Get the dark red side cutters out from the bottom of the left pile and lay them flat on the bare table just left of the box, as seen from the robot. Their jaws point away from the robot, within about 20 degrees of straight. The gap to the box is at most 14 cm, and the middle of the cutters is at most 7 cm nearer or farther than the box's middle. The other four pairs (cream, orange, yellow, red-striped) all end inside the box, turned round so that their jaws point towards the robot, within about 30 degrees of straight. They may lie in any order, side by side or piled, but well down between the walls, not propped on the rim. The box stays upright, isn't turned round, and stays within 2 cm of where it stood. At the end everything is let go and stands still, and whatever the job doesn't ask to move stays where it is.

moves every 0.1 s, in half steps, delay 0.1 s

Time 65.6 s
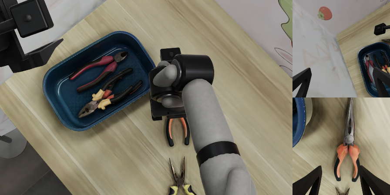C577 R520741298499600493600502507054e528652237 L466662322559561553532542415089e362627265

R502492507
R494500500
hold
hold
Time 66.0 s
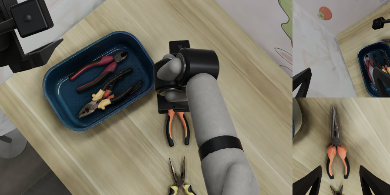C577 R522738300502600494600498505054e527648238 L466662322559561553532542415089e362627265

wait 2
R496516499500498500496
R494528500500496500500
R490544499
R487548499500498503500e480502517
R490544499e479494518
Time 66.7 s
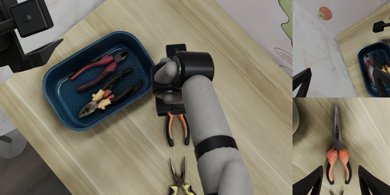C577 R521744299502600493600499507051e525651240 L466662322559561553532542415089e362627265

R498528506
R503508518
R502510513
R502506507
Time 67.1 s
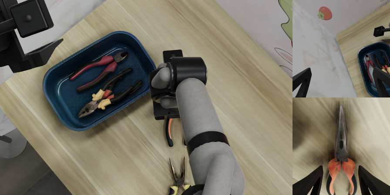C577 R520750299501600493600499508051e522652242 L466662322559561553532542415089e362627265

R500502506e493490505
R499500504e495490503
R499498504
R504492511
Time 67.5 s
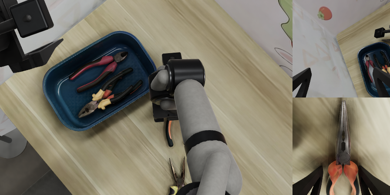C577 R519752297500600492600500508051e521652243 L466662322559561553532542415089e362627265

R502494510
R503496505
R502498504
hold
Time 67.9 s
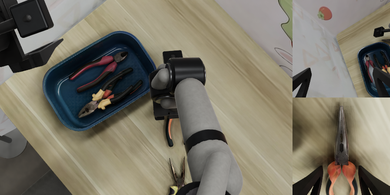C577 R520751299501600493600500508051e521651243 L466662322559561553532542415089e362627265

hold
hold
R500500500502500501460
R499500502502500501460
R500500500500500500462
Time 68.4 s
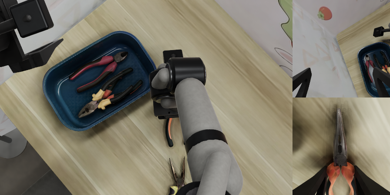C577 R520751299500600494600500508038e521651243 L466662322559561553532542415089e362627265

R498500499500500500463
R500500497500500500463
R502466494
R501430493497500500490
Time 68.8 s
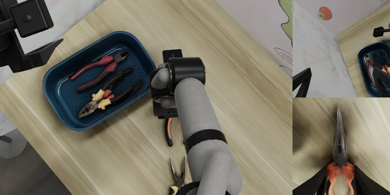C577 R519751299499600494600501508038e522650243 L466662322559561553532542415089e362627265

R508394499498496496490
R510380501500492494490e494398489
R482420505500462497490e483418498
R463464512500434497490
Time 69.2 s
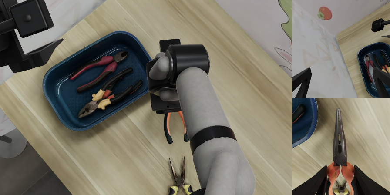C577 R518732299501600494599500515038e522638241 L466662322559561553532542415089e362627265

R445496511500422500490
R435502507500422500490
R446498514501422498490
R451496513500422497490
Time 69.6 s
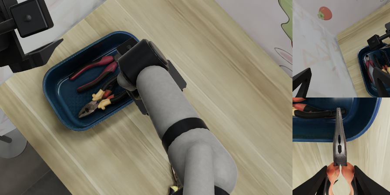C577 R507730301503600495579501562038e518629242 L466662322559561553532542415089e362627265

R448498511500422497490
R445498511500422497490e478476504
R447500509500424497490e480482504
R448504508500424500490
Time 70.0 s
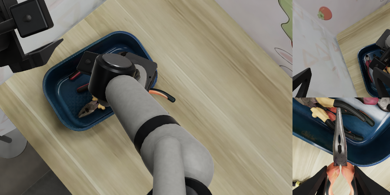C577 R498730304506600498541499591038e513623243 L466662322559561553532542415089e362627265

R472502502498454499490e493494502 Le500500500
R470500503498454499490
R480502504500470500490e502502501 Le500500500
R490502499500486500490e510508498 Le500500500
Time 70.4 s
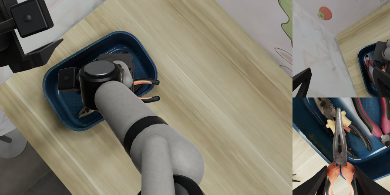C577 R489730306506600501498499600038e511621244 L466662322559561553532542415089e362627265

R482504500500468497490
R465508509500442500490
R475508505499458502490e499506504 Le500500500
R483512504498460499490
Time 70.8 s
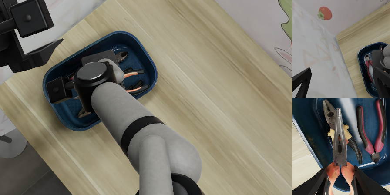C577 R483730307505600503471499596038e510622244 L466662322559561553532542415089e362627265

R489520506500458500490
R490534499499460502490
R495532493499476502490
R494522498500484503490
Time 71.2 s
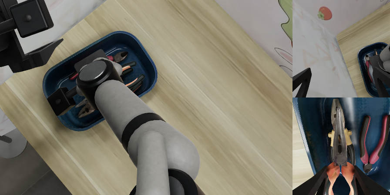C577 R483733308506600504449500586038e510623246 L466662322559561553532542415089e362627265

R497510503502492501490
R499506502
R498506499
R498504499
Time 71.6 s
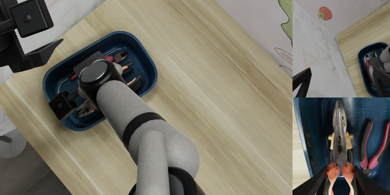C577 R482735308505600504443500582038e510625246 L466662322559561553532542415089e362627265

R498504499
R500504500
R500504500
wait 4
R499514502
R499526502
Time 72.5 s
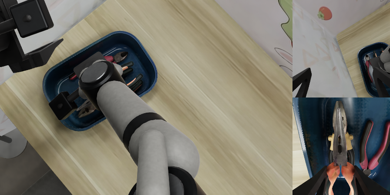C577 R482735308505600504443500582038e510625246 L466662322559561553532542415089e362627265

R497530500
R494526500500498500490
R496522502
R497520500
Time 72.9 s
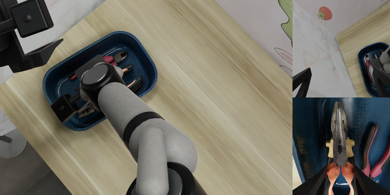C577 R482741308505600504442500582038e510629248 L466662322559561553532542415089e362627265

R499512502
R500504503
hold
hold
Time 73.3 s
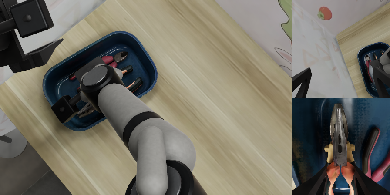C577 R481743308505600504442500581038e509631249 L466662322559561553532542415089e362627265

hold
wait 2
R500500500500500500514
R500500500500500500511
R500500500500500500510
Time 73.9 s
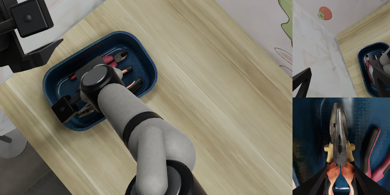C577 R482743308505600504442500582038e509631249 L466662322559561553532542415089e362627265

hold
hold
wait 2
R500468500
R498436499
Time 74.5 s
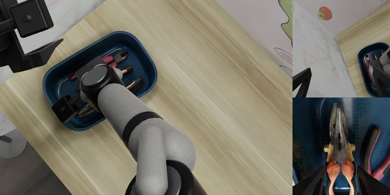C577 R482743308505600504442500582046e509631249 L466662322559561553532542415089e362627265

R505434534
R526452568500504497500
R533480584501508496500
R517500578498506499500
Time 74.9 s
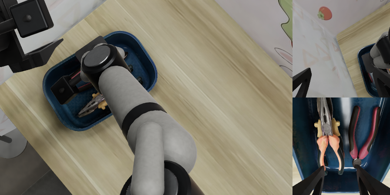C577 R483732315506600506443499582046e508626248 L466662322559561553532542415089e362627265

R497510556
R491506540499500502500
R497504521
R497502516e500518506
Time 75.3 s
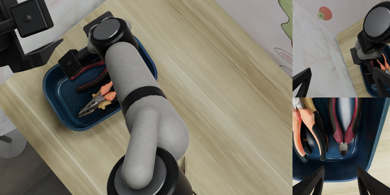C577 R487733329507600506446499584046e504634253 L466662322559561553532542415089e362627265

R498502506e504512501
R497502497
R500502494
R500500494
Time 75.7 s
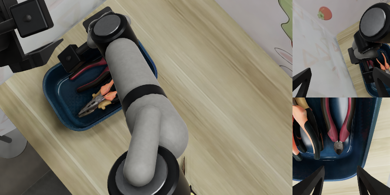C577 R487733331507600506446498584046e504636254 L466662322559561553532542415089e362627265

R500500494
R500500494
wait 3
R503516497500502500491
R505530497500504500491
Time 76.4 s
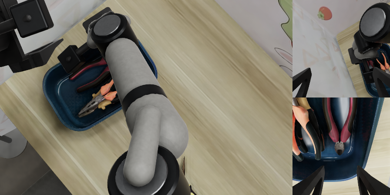C577 R486733330507600506446499584045e504636254 L466662322559561553532542415089e362627265

R507546495500504500494
R504550498
R496550502
R492546503
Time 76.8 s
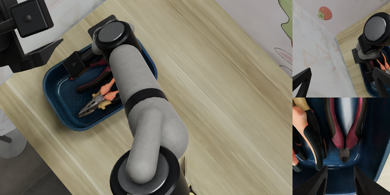C577 R488741329508600504447501585037e504641254 L466662322559561553532542415089e362627265

R492538503
R493532502e504534498
R495524503e507528498
R495518503
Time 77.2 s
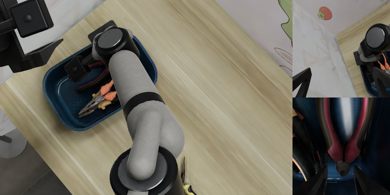C577 R487748329507600505446499584037e504647255 L466662322559561553532542415089e362627265

R503512500
R504504501
hold
hold
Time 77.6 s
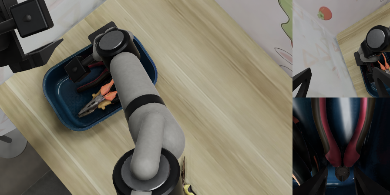C577 R487750329507600505447499585037e504649255 L466662322559561553532542415089e362627265

R500502500500502500462
R500502500500502500462
R500502500500502500476
R500500500500500500479
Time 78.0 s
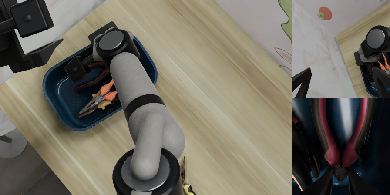C577 R487750330507600505447499585022e504649255 L466662322559561553532542415089e362627265

R500500500500500500479
R500500500500500500479
R505460497
R509420492
R505384507504498501490
R510374525508500499490
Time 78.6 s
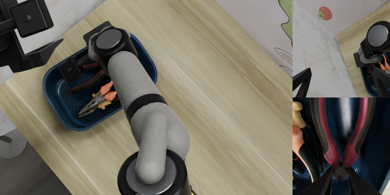C577 R485741328504600504446499584022e506644254 L466662322559561553532542415089e362627265

R480424562515498507490
R450474597518494516490
R440504591517492517490e456560536
R428504567514492517490e457550528
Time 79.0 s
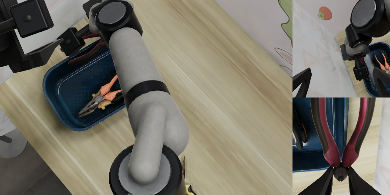C577 R485729341502599514447489584022e503639255 L466662322559561553532542415089e362627265

R448500542508494512490
R471500528505496507490
R483496514503498505490
R488496508e502506501
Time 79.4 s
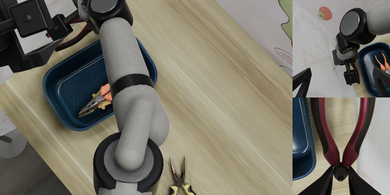C577 R477730349495598518446482582022e497645259 L466662322559561553532542415089e362627265

R490494505
R493496502
R497498500
hold
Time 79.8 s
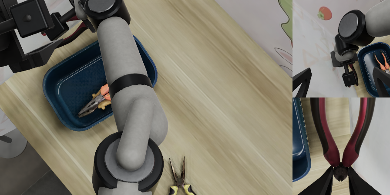C577 R475729350493598519445480581022e497646259 L466662322559561553532542415089e362627265

hold
hold
R497498500
R497498500
hold
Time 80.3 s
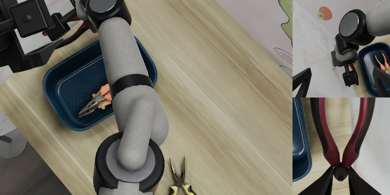C577 R475729349493598519445480581022e497646259 L466662322559561553532542415089e362627265

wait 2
R499508502
R499518502
R503526503
R497528503
R489528504e499530502
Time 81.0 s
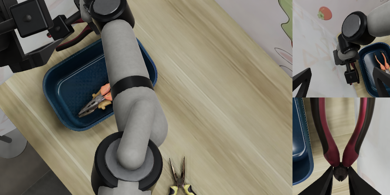C577 R477732349494598518446481582022e496648259 L466662322559561553532542415089e362627265

R488530505e502534501
R490536499
R495538496
R493532499
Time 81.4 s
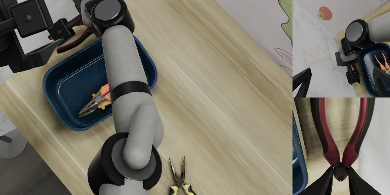C577 R477738350494598520446480582022e496653260 L466662322559561553532542415089e362627265

R487528502e500530500
R483524501e508536497
R490526496
R501526496
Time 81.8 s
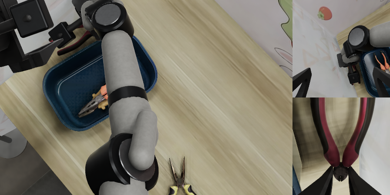C577 R476744351493598520446479581022e495659260 L466662322559561553532542415089e362627265

R501524496e507534495
R490514499e511538491
R489510501
R500510497
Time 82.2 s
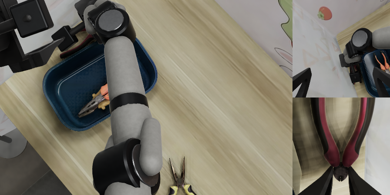C577 R477748350493598520446480581022e496664259 L466662322559561553532542415089e362627265

R497504497e501512498
R494498500e503510497
R494500500
hold
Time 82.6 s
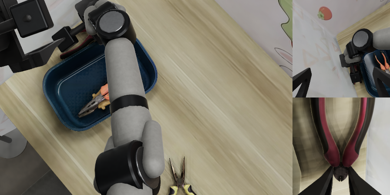C577 R477749350493598520446480582022e496665259 L466662322559561553532542415089e362627265

hold
hold
hold
hold
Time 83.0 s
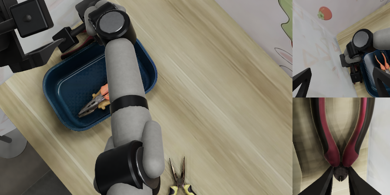C577 R477749350493598520446480582022e496665259 L466662322559561553532542415089e362627265

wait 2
R500498500498498499514
R500498500498498499507
R497498503500500500506
hold
R505504497
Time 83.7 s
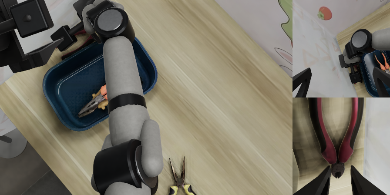C577 R476748351493598520445480581028e496665259 L466662322559561553532542415089e362627265

R504504495
R506464500
R507426501
R526404485501514496500
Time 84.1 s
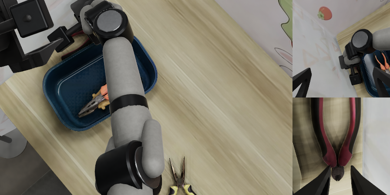C577 R474745349491598518445480581028e499665258 L466662322559561553532542415089e362627265

R536406465500526494500e600496444
R557458417491544498500e607514423
R581498392489562501500
R582522372487566502500
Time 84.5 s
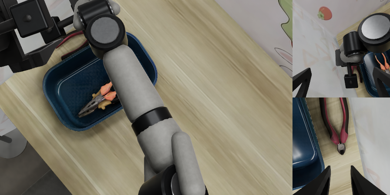C577 R478728341494598520465479591028e515664248 L466662322559561553532542415089e362627265

R575514377489566504500
R562506384492564506500
R556506384491564508500
R553506382492564509500
